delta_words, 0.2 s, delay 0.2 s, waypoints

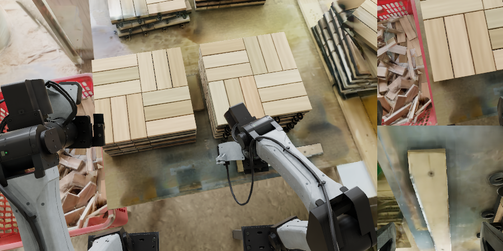R 196 828 212, 22 97 7, -10 -5 99, 74. L -248 599 220, -2 88 47, 100 1 3, 98. Camera 1294, 0 94 35, 100 0 0

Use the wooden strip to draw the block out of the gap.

R right 1 down 29 near 5 tipnear 2 ccw 4 tipright 2 close 1
